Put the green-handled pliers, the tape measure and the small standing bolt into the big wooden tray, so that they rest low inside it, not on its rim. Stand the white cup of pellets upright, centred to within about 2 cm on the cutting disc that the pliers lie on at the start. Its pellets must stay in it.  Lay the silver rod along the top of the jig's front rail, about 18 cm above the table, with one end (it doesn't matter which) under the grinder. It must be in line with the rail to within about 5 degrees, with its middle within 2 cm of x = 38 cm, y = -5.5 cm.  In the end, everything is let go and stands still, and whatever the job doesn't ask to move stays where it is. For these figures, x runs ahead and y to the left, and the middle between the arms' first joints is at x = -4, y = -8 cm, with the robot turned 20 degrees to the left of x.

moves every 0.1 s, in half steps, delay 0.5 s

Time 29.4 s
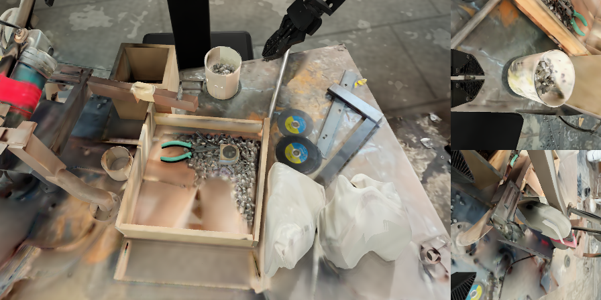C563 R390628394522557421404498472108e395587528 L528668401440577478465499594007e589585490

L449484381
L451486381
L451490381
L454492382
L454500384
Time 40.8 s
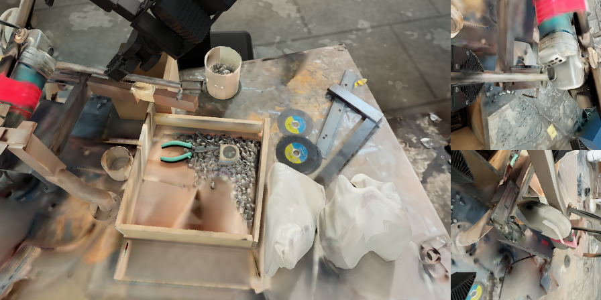C563 R390628394522557421404498472108e395587528 L441635364431571515521500598015e548598408

L500506500
L498510500
L496512501
L496514503
L498514502
L500510502
L500504502500502500521
L500502500500502500521
L500502500502500500518
L500502502502500500507
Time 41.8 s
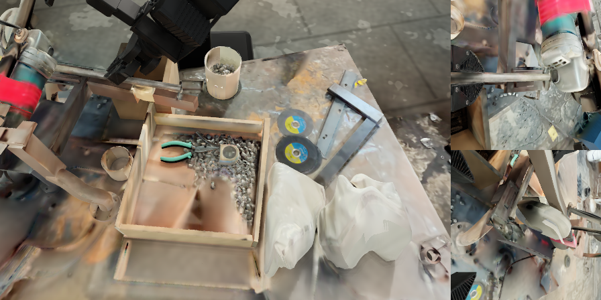C563 R390628394522557421404498472108e395587528 L440638364431571514521501598015e547598409

hold
hold
hold
hold
hold
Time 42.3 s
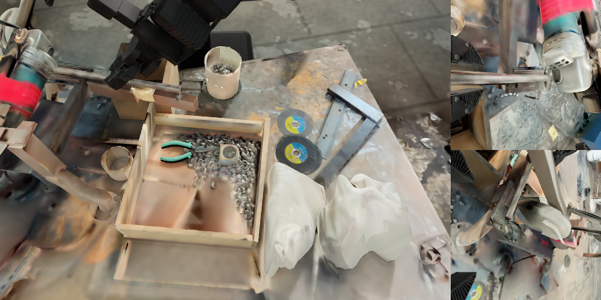C563 R390628394522557421404498472108e395587528 L440639364431571515521500598033e547598409

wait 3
L508482499
L516464497
L532434488
L546416485
L557408479
L561410480
L554428482
L542446484
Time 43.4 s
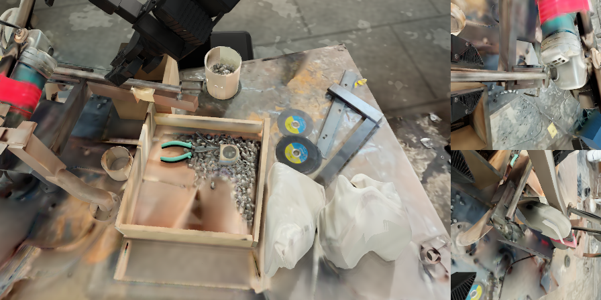C563 R390628394522557421404498472108e395587528 L443633364431571517522498598033e550596408

L523474492
L507490495
hold
hold
hold
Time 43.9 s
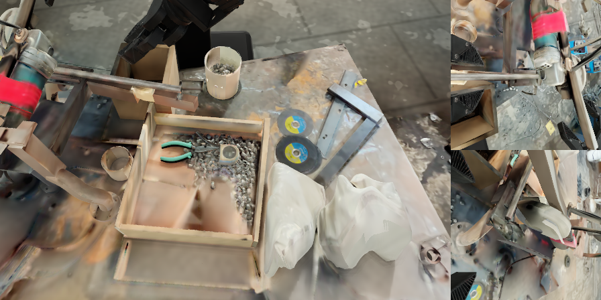C563 R390628394522557421404498472108e395587528 L457614361431571516522499598033e557589406

hold
hold
hold
hold
hold
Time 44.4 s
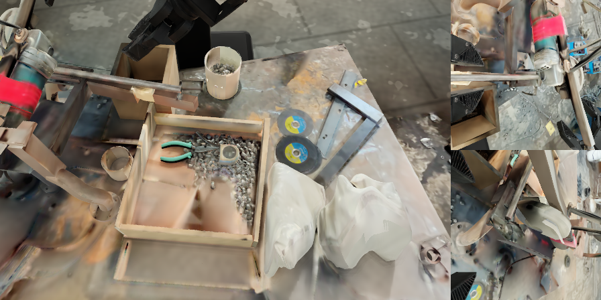C563 R390628394522557421404498472108e395587528 L458613360431571515521500598033e559588406

hold
hold
hold
hold
hold
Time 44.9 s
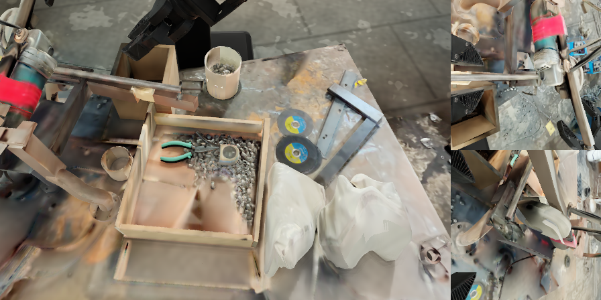C563 R390628394522557421404498472108e395587528 L458613360431571515521500598033e559588406

done
